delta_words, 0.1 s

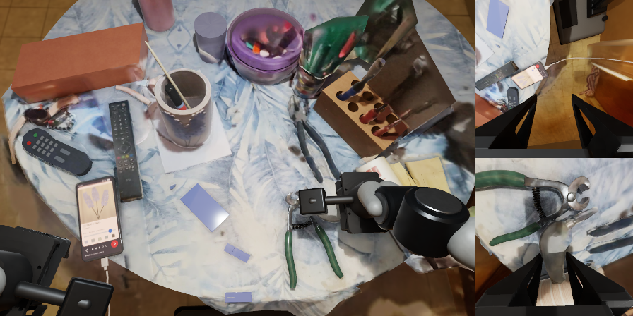R 236 597 115, 0 100 1, -2 -1 100, 40. L -219 445 -7, 0 100 -1, -24 -1 -97, 60. Camera 638, 5 94 35, 100 -5 0

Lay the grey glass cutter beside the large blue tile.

R left 14 up 11 tipnear 1 ccw 7 tipright 1 close 6 L right 0 tipaway 0 open 1
